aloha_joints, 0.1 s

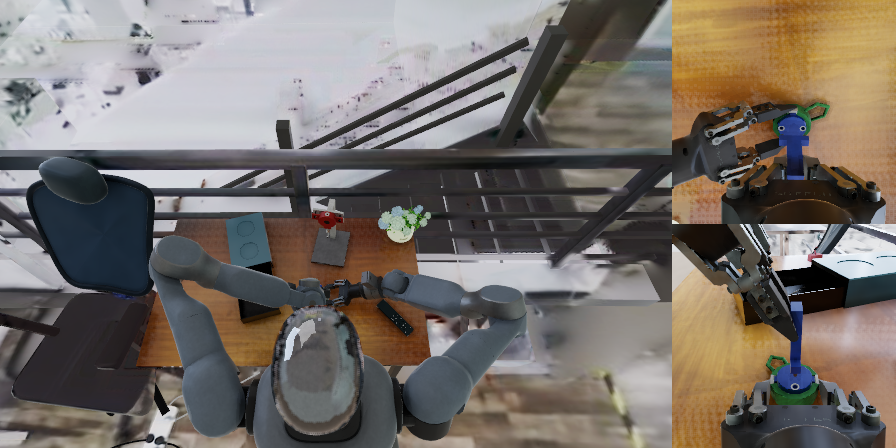R joints 6 44 -77 92 54 7 -24, 415 31 12, 8 86 -50, 99 -10 -1, 52. L joints -40 -62 91 -124 36 14 67, 410 38 83, 49 -5 -87, 10 100 0, 18. Camera -94 -32 1268, 55 1 -84, -1 -100 -1
[-0.691, -1.086, 1.594, -2.170, 0.624, 0.250, 1.170, 0.17, 0.098, 0.763, -1.342, 1.606, 0.935, 0.127, -0.417, 0.50]

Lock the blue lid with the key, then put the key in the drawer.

[-0.691, -1.091, 1.600, -2.165, 0.628, 0.252, 1.168, 0.00, 0.098, 0.763, -1.342, 1.606, 0.935, 0.127, -0.417, 0.10]
